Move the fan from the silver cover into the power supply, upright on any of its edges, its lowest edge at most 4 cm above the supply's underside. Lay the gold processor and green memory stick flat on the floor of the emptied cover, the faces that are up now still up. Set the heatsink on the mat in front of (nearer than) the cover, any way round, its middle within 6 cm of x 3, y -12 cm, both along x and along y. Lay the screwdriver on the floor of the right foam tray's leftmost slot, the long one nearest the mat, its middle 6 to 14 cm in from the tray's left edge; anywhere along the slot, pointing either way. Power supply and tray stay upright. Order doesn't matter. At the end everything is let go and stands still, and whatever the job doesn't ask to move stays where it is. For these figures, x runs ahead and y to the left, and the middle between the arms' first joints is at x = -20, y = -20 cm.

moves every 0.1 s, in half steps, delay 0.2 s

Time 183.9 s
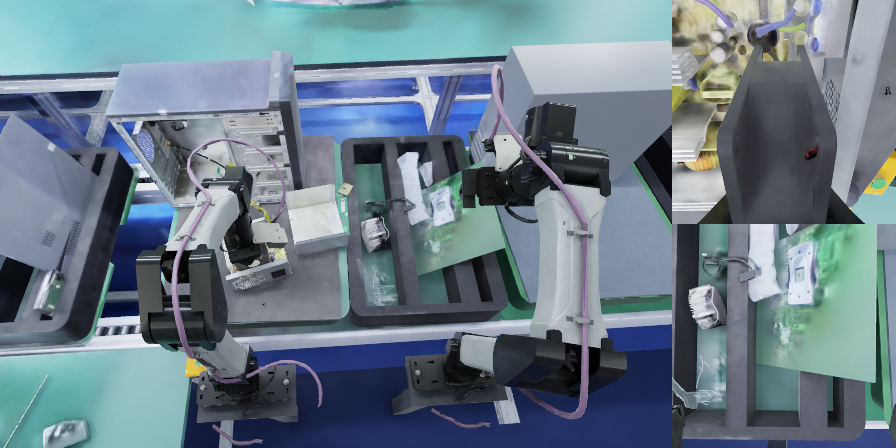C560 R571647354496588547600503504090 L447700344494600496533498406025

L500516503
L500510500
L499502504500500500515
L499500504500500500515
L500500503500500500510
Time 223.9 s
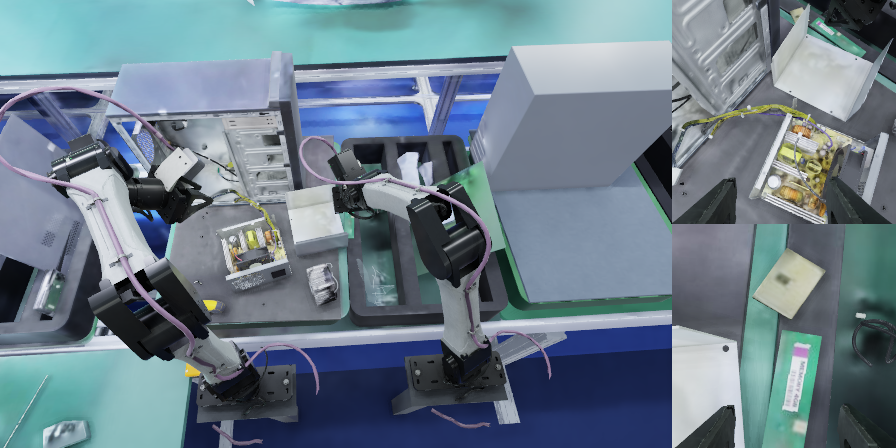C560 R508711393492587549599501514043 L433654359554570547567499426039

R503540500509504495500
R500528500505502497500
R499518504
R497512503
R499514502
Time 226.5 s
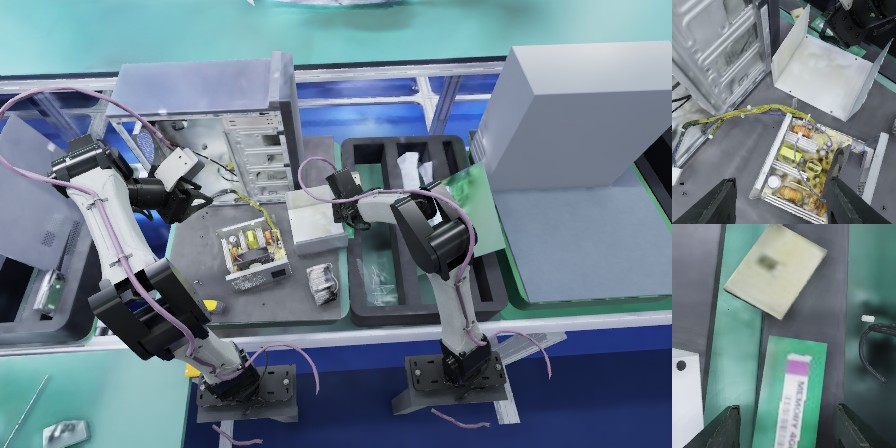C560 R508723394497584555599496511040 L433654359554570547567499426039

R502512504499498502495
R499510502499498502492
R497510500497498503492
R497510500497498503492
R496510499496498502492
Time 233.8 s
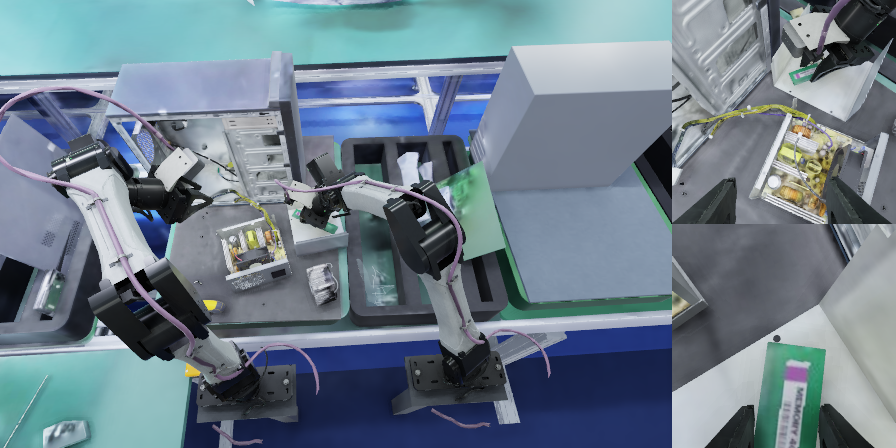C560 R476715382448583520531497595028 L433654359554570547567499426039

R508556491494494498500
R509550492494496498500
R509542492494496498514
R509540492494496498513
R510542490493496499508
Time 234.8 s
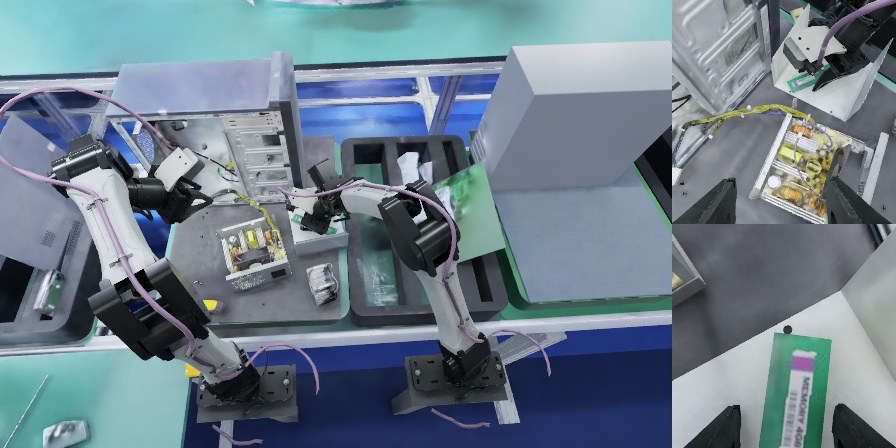C560 R477721381448584516527498596040 L433654359554570547567499426039

R503508497
R505508497
R505508497
R505508497
R505508497
R505508497
R505508497
R505508497
R505508497
R505508497
R503508497
R505498491495500496500
R508486486494500495500
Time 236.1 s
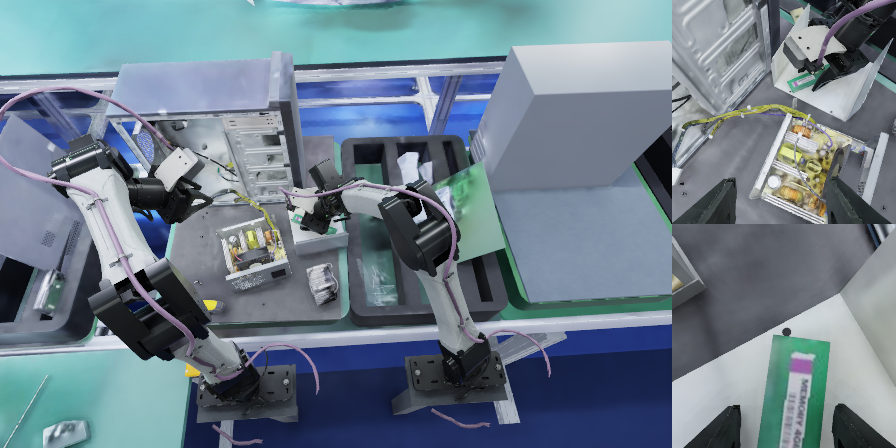C560 R476721381447583516527498596040 L433654359554570547567499426039

R512462492494498498500
R514436496497496500500
R556434504
R595432519
R623432532502498504500
R629430537505498507500
R612430552508500509518
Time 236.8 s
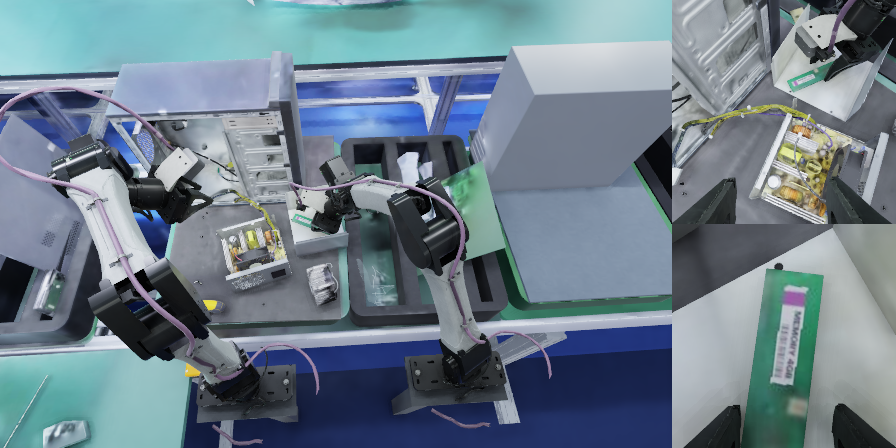C560 R488721381451586512527502596040 L433654359554570547567499426039

R598428563510500510518
R557426592511506512510
R522422620514510514500
R494434616514510514500
R486452588510508513500
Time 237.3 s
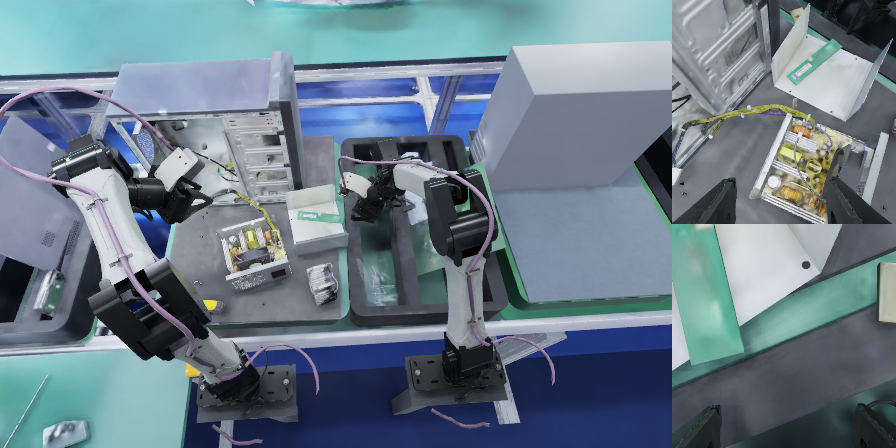C560 R513718393454588515535503593057 L433654359554570547567499426039

R487460546504506511500
R484458526504504511500
R486452517504502511500
R487450520507502511500
R485448522508502512500
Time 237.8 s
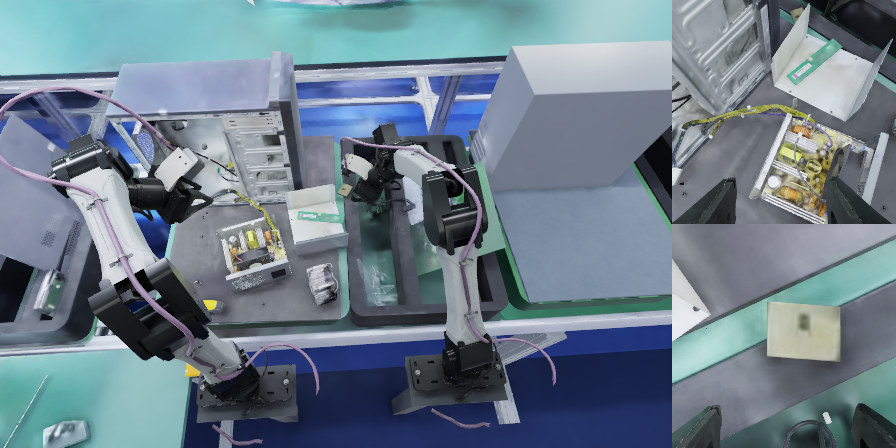C560 R513717404454587519539500592057 L433654359554570547567499426039

R485450522508502512500
R488454518508502509500
R492462514507500508500
R495470509506500505500
R498476506
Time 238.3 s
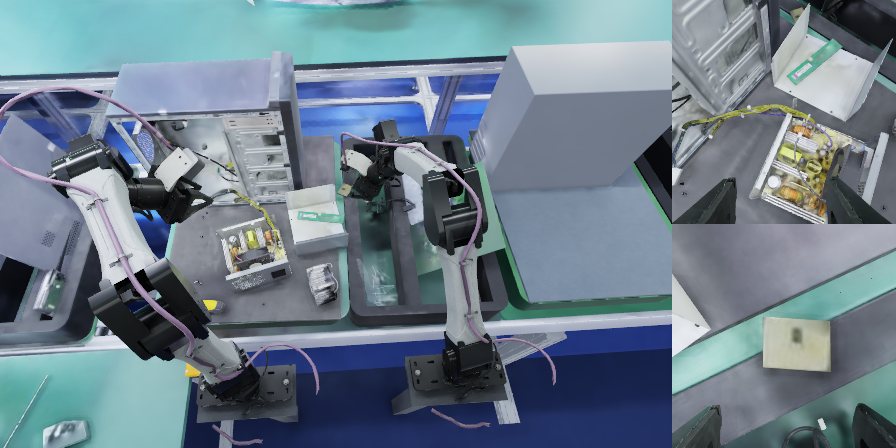C560 R512714406452585520539501592057 L433654359554570547567499426039

R499480504
R497480503
R499484504
R499490502
hold
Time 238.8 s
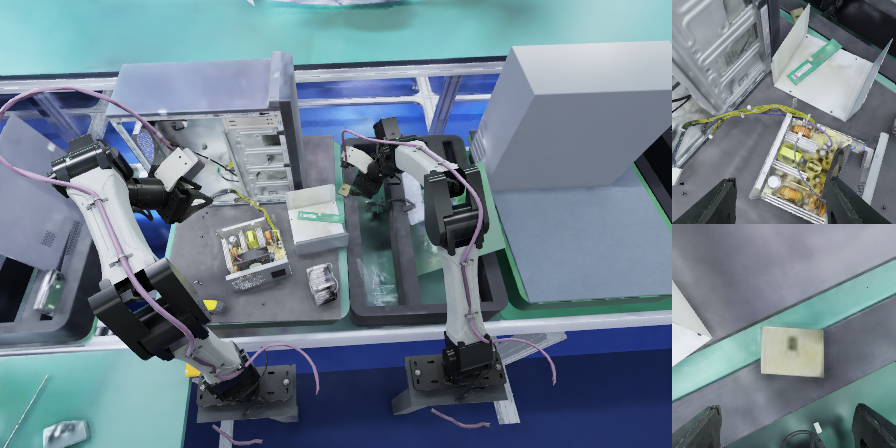C560 R512712407450584521540500592057 L433654359554570547567499426039

R500506500
R500506500
R500506500
R500506500
R500506500
R500506500
R501506498
R501506498
R500506497
R501506496
R488518506
R476530514
R466542524
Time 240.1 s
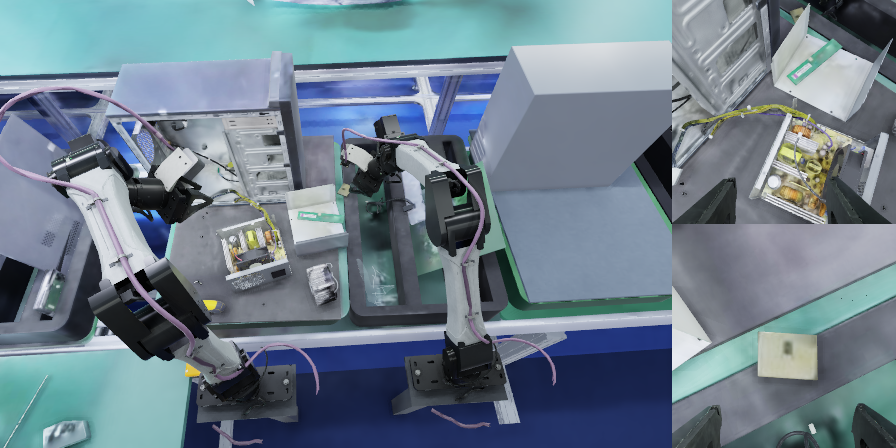C560 R512710407450584522540499592057 L433654359554570547567499426039

R457556527
R466564517
R481564508496500499500
R493554505
R498548506
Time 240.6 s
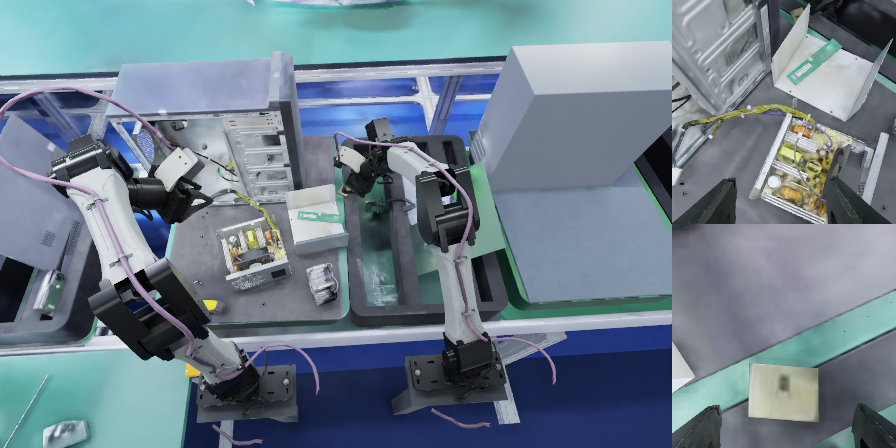C560 R507716410449583522539499592057 L433654359554570547567499426039

R499550502
R501556496494502498500
R503554493493502497500
R502548491491502495500
R502540494493502497500
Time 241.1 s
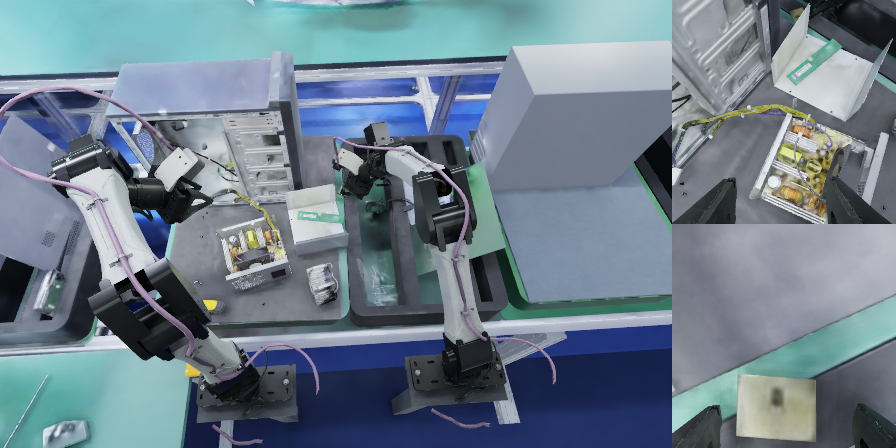C560 R506719411448582524539498592057 L433654359554570547567499426039

R502536494493502497500
R502536494493502497495
R502536494493502497495
R501530496494502498494
R500514500497502497494
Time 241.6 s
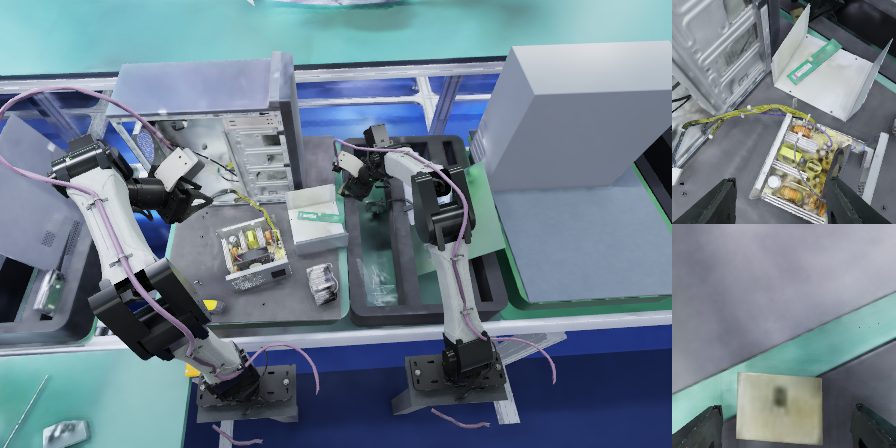C560 R506722411449583522539499592055 L433654359554570547567499426039

R500512500498502499494
R501512498498500499494
R501512496498500499494
R501512496498500496494
R501512496498500496494
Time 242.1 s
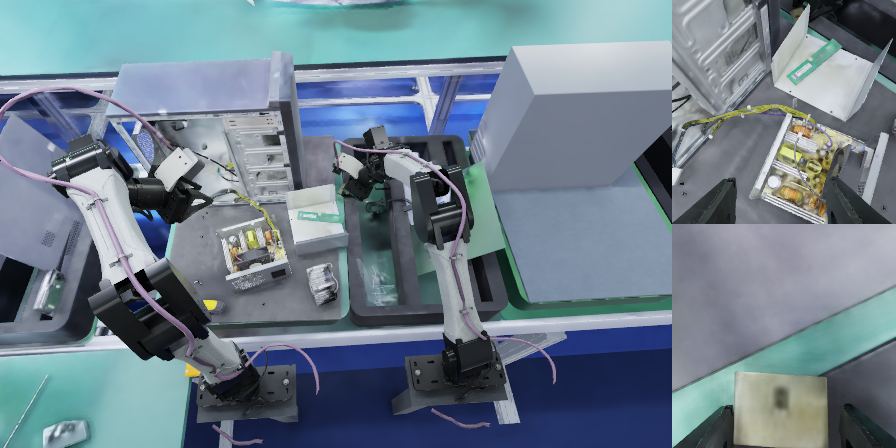C560 R506723411449583522540500592045 L433654359554570547567499426039

R501512496498500496494
R499510494498500499494
R499510494498500499495
R499510494498500499495
R499510494498498499507
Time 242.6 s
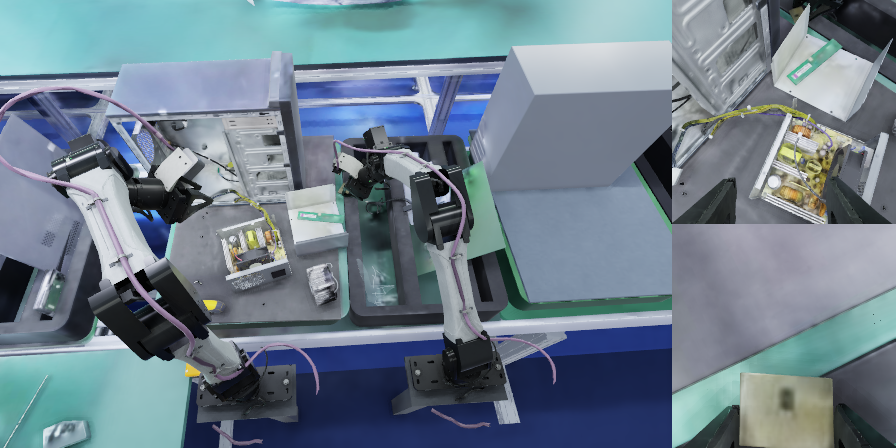C560 R506723411449583522540500592040 L433654359554570547567499426039

R501510496
R501510496
R499510494
R499510494
R501510496
R501510496
R499510494
R501510496
R501510496
R499510494
R501510496
R501510496
R501498493497500497500
R502486491494500498500
R502468501498502499500
R502450514503504497500
R510438513506520499500
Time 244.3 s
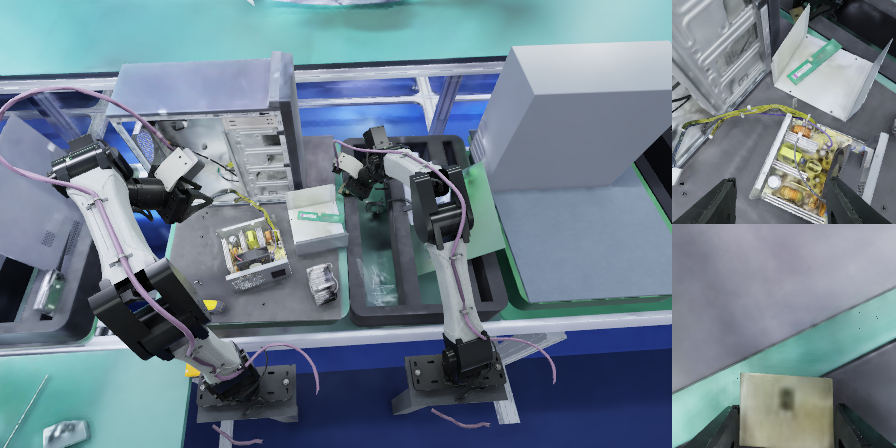C560 R506723411449583522540500592040 L433654359554570547567499426039

R517424511507534501500
R525422497507550503500
R536420488506564502500
R540420486507572503500
R536416493511576506500
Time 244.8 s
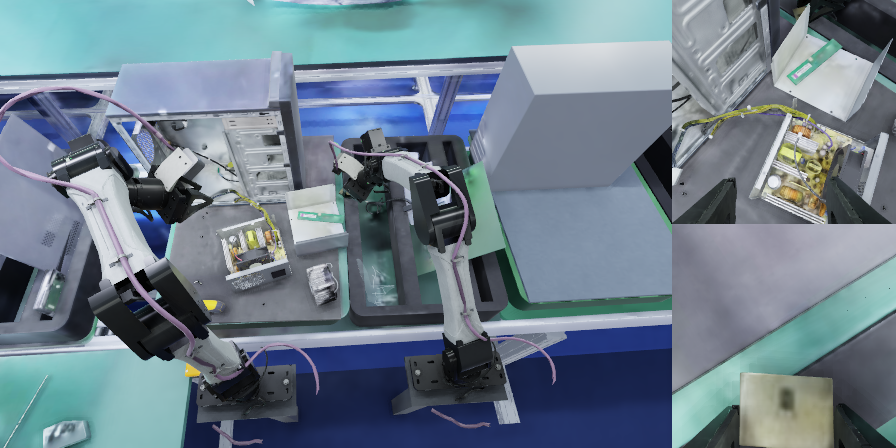C560 R508723409457586527553500585040 L433654359554570547567499426039

R534416499515578507500
R533412501518580507500
R534410502521580506500
R536410503521580506500
R532410505522580508500
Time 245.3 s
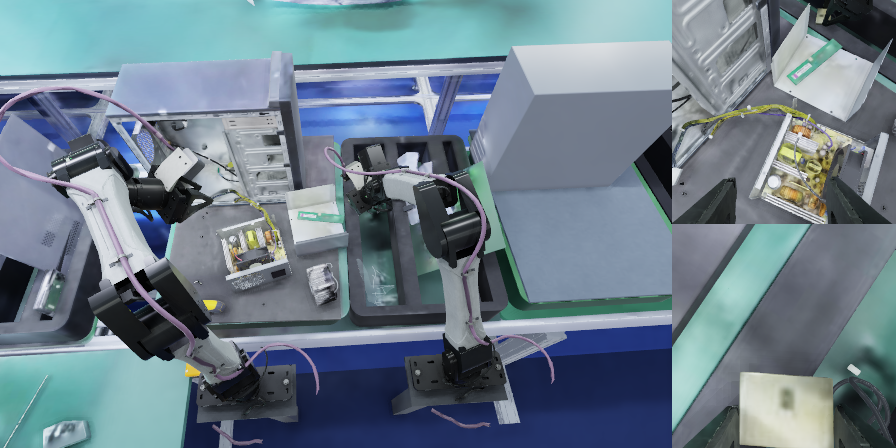C560 R515722399476589538584499555040 L433654359554570547567499426039

R529410505522580508500
R513412506524576509500
R502414504522570510500
R483424496520550511500
R467430494518532509500
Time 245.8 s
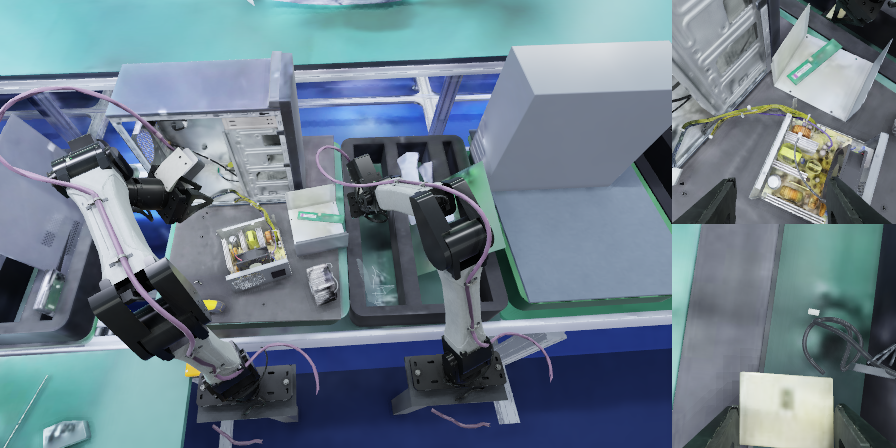C560 R518720394498588547599495514040 L433654359554570547567499426039

R453432498517520508500
R443436503517514508500
R437442508515510507500
R437452508513510506500
R439466505509508505500
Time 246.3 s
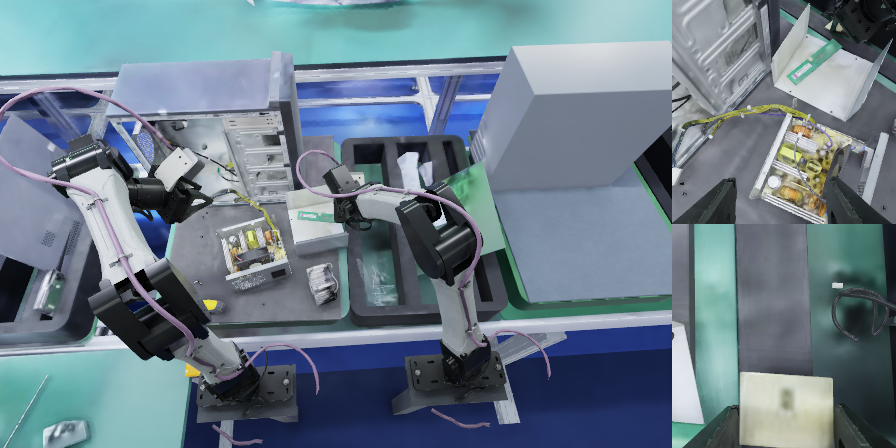C560 R509718389504587550600495500040 L433654359554570547567499426039

R440470501509508505500
R445464505509508505500
R448458507511506506500
R466456514509506508500
R485456516508506506500
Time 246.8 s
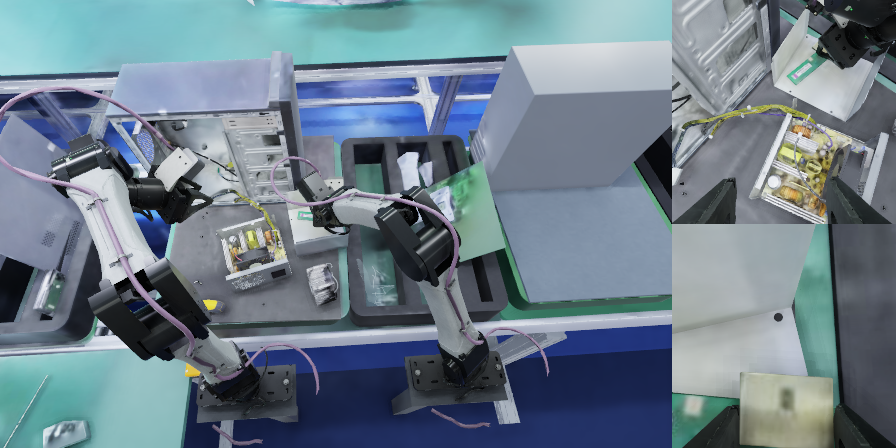C560 R496720387504586551600495499040 L433654359554570547567499426039

R498456519508506506500
R501454518509504505500
R501456518509504505500
R501456518509504505500
R501456518509504505500
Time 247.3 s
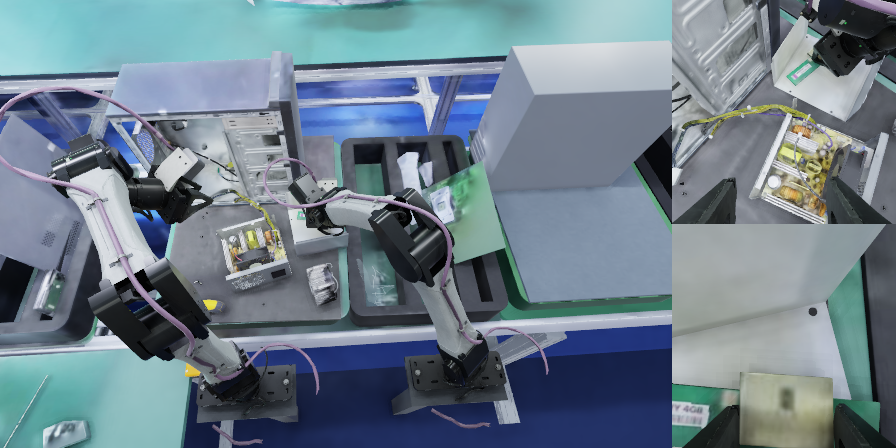C560 R493720386504586551600496499040 L433654359554570547567499426039

R499458517509502505500
R497462513506502505500
R498468509505502504500
R498474509
R502488504
hold
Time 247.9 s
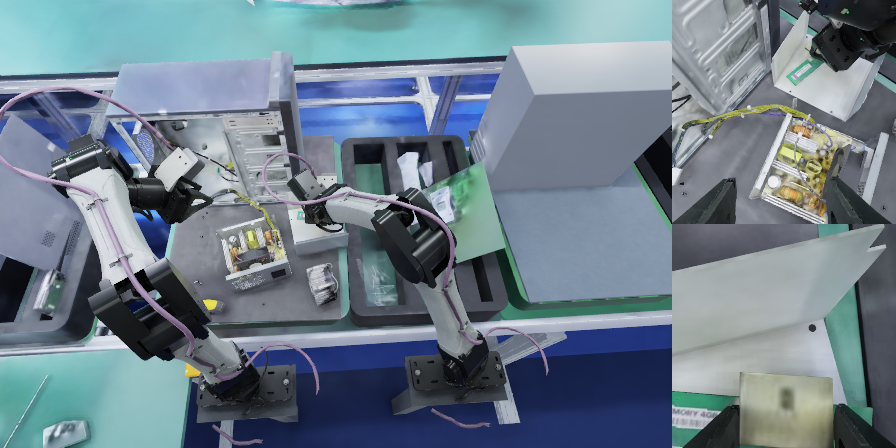C560 R492715388503584554600498498040 L433654359554570547567499426039

R504506498
R503506497
R501506498
R501506498
R501506498
R501504498
R501504498
R501504498
R500504497
R490500497500472503500
R478494495501444506500
R479488491498422506500
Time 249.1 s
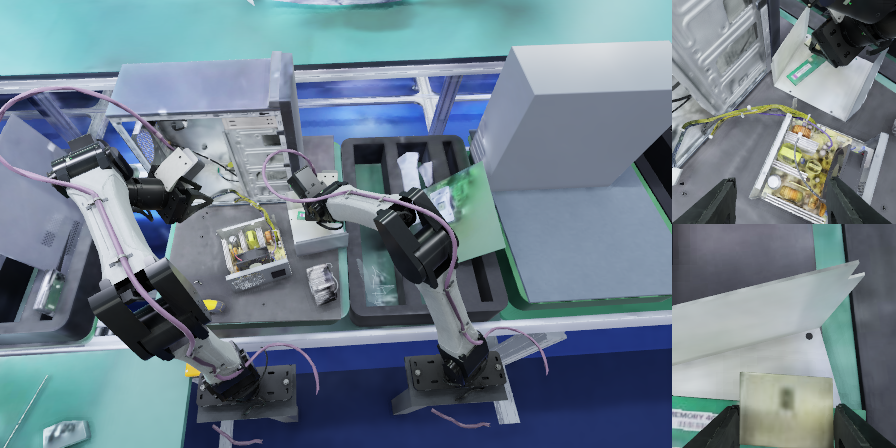C560 R492714389503584554600498498040 L433654359554570547567499426039

R474474494501408508500
R468470492502402510500
R466474485502398510500
R465480480501396508500
R467486474501394508500
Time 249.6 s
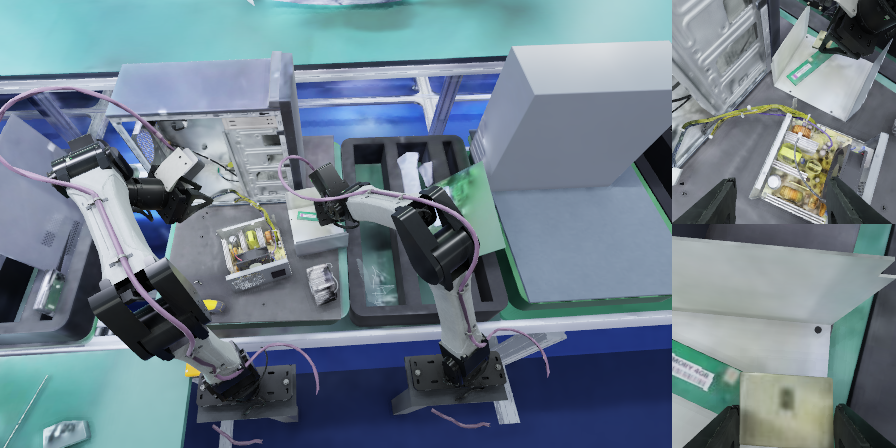C560 R495714387482586548593499536040 L433654359554570547567499426039

R468486469501394508500
R469484468501396508500
R460482460501396508500
R450484457500396510500
R438508440495396509500
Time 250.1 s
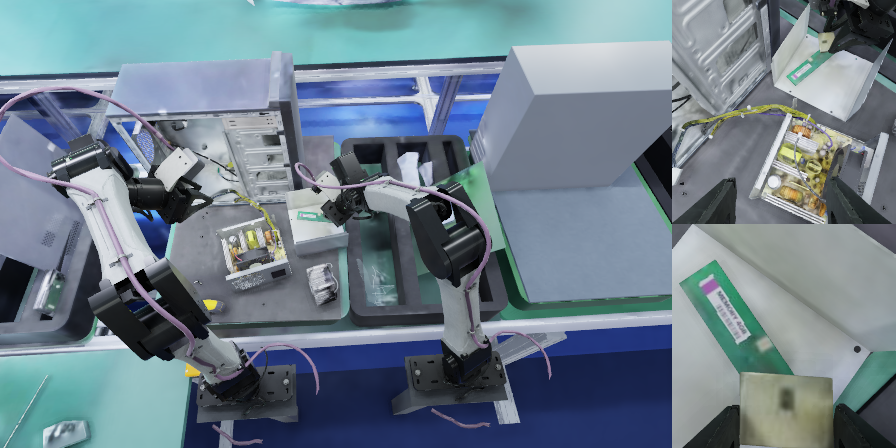C560 R495713385462587532565500576040 L433654359554570547567499426039

R435536425491396505500
R430550418488398503500
R426548420489402504500
R424538432494414508500
R434534439494428511500
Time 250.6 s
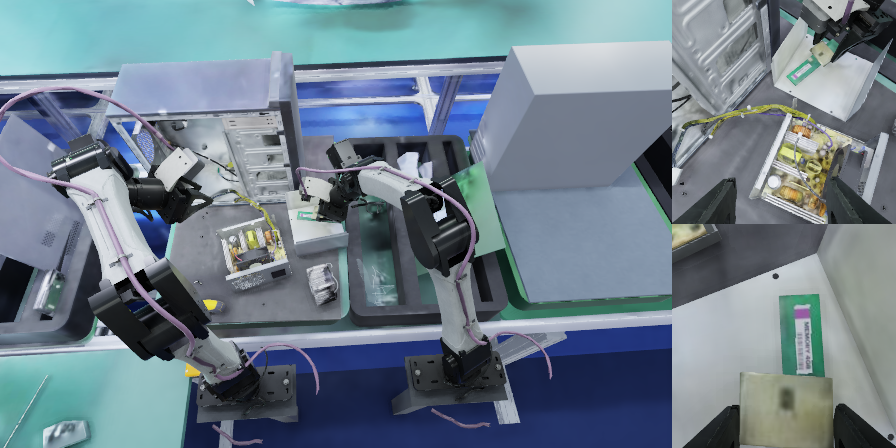C560 R486711381449586507510498599040 L433654359554570547567499426039

R459540449492452509500
R475548457489468507500
R487550459486480504500
R488550460483486505500
R487542462485488506500
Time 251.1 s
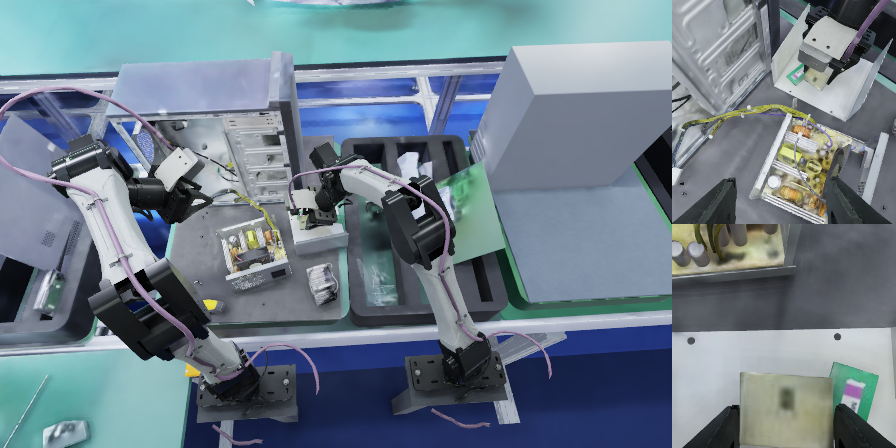C560 R478715378449586494479495598040 L433654359554570547567499426039

R486534463485490506500
R485530465487490507514
R482526468487490507513
R485526468487490507508
R485526468487490507500
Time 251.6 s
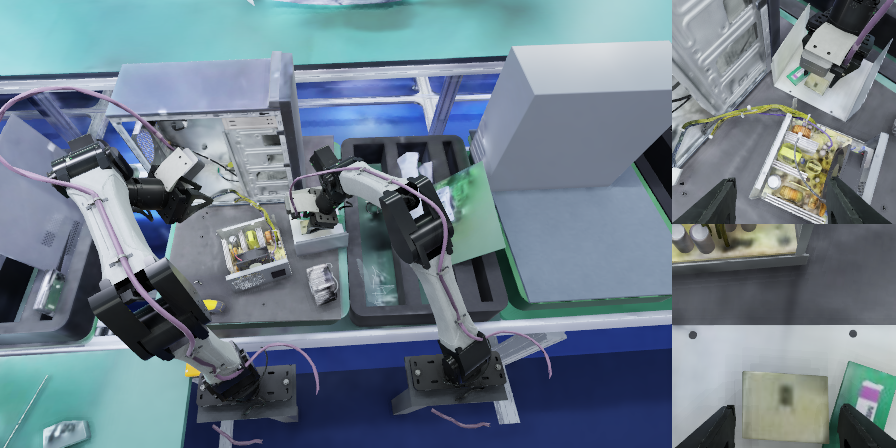C560 R479718377449586492478496597049 L433654359554570547567499426039

R485524470488492506500
R490518477490494502500
R494508488495496503500
R494508488496498502500
R498508490
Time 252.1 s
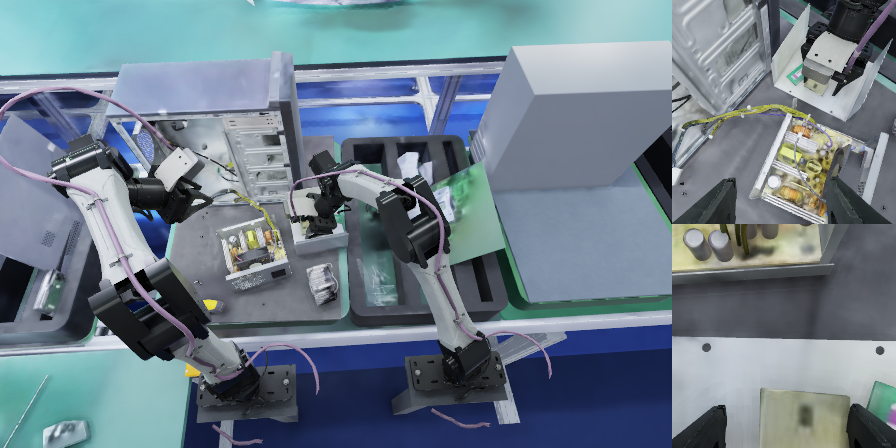C560 R477720374448584487475499597052 L433654359554570547567499426039

R499508492
R499508492
R501506493
R501506493
R501506493
R501506493
R501506493
R501506493
R501506493
R501506493
R502500494494500498500
R504494495494500498500
R504480495494500498500
R503468497495500496500
R507448508498502499500
R510428523506504502500
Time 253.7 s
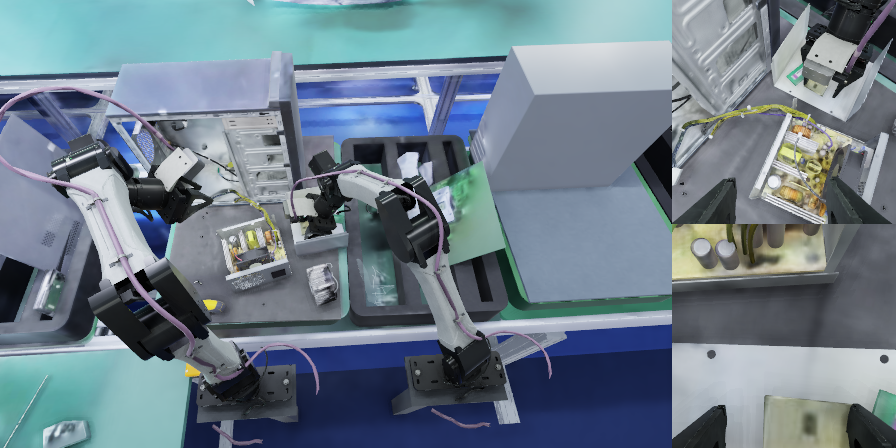C560 R477720373447583485474501597052 L433654359554570547567499426039

R541430548509516508500
R571436565512526510500
R598436576514540511495
R606432588518550512495
R603432580520558513494
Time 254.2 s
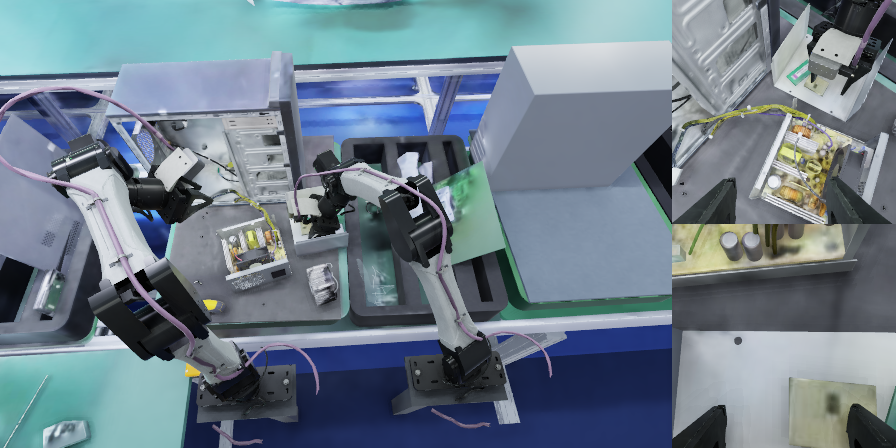C560 R482719372446583482478507597052 L433654359554570547567499426039

R600436567517562514494
R584444555514556511500
R569446555514548511500
R537444556517534508500
R520442549518522507500
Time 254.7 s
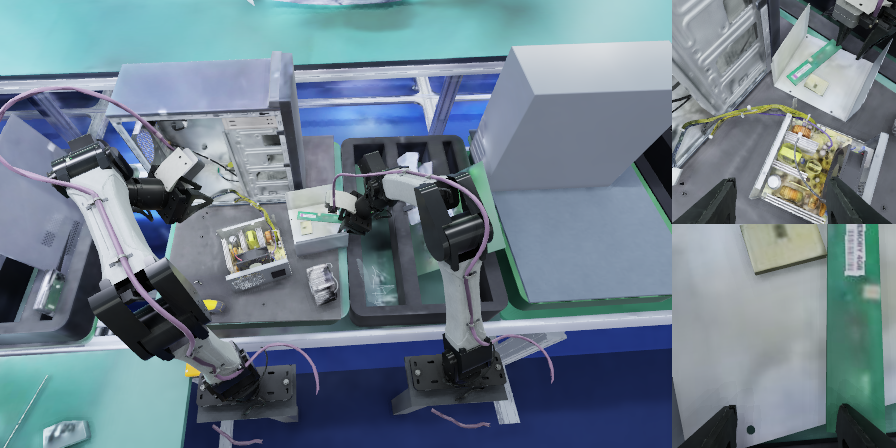C560 R502719376441581498509509599043 L433654359554570547567499426039

R510442549519514505500
R511442544517512504500
R512444540517510504500
R511444537516510503500
R510448536516508503500
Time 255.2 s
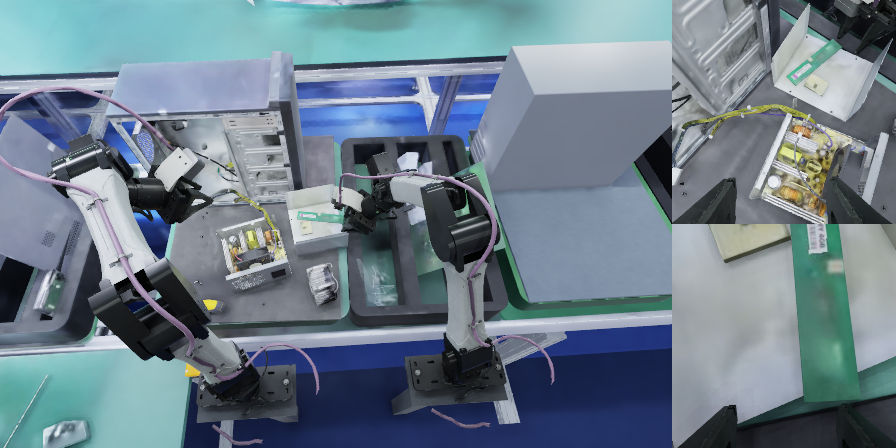C560 R504718378440580503517509598043 L433654359554570547567499426039

R509464527513506500500
R506486518507504498500
R504498511
R504502508
R502502504
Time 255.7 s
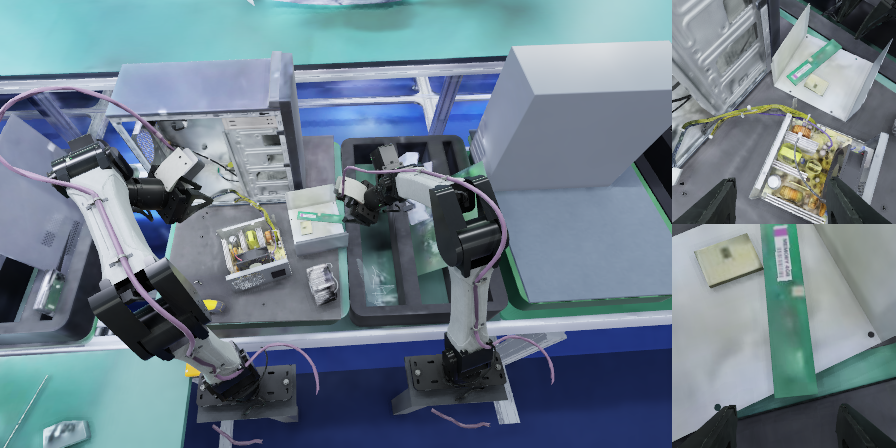C560 R505711382439578511520503598043 L433654359554570547567499425039

R502504501
R501506498
R501506498
R500504497
R500504497
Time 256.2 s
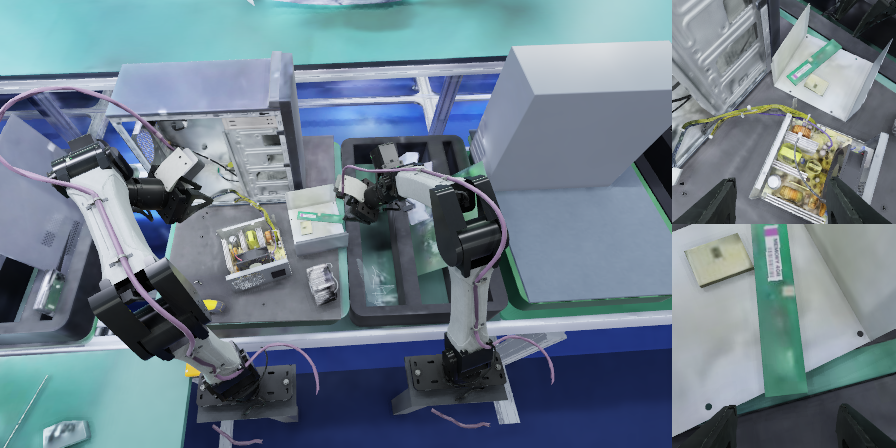C560 R506711383440579512521501598043 L433654359554570547567499425039

R500504497
R500504497
R501506496
R487514500500498500500
R473522504
R460530509500496500500
R448536510500494500500
R452538505502494501500
R462536503
R476532501
R483532502
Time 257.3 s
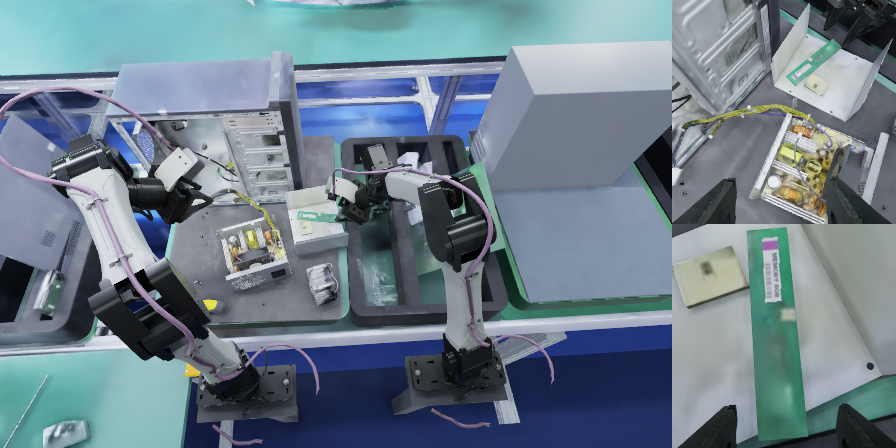C560 R500715385439579511519501598043 L433654359554570547567499425039

R488532498500498500500
R491536495
R491532492
R491524492
R491518492
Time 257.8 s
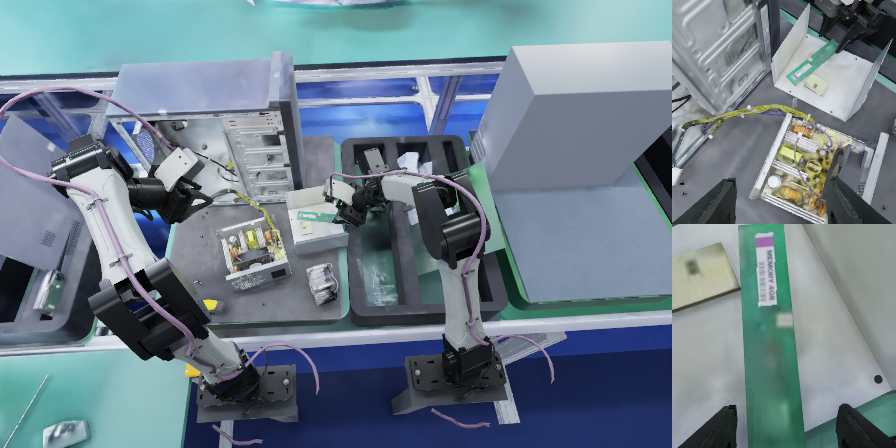C560 R498719386439579511519501598043 L433654359554570547567499425039

R492516491
R492516491498498499495
R492516491498498499495
R495516491498498499492
R498514493498498499492
